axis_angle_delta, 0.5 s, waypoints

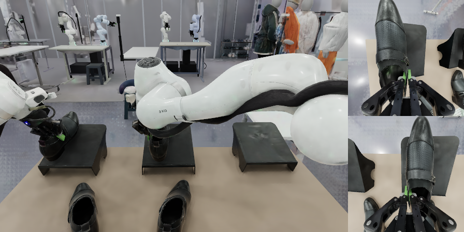R 636 86 166, 36 6 -93, 6 -100 -4, 5. L 632 440 166, 39 -31 -86, -9 -95 30, 8. Camera -93 -1 600, 91 -1 -42, -1 -100 0

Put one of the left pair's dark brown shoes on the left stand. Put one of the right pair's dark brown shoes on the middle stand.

right position: 1.4 1.8 -0.8; rotation: -0.90 -0.42 -0.11 0.3; gripper: 0.0
left position: 0.6 0.6 -1.2; rotation: -0.62 -0.69 -0.37 0.4; gripper: 0.0
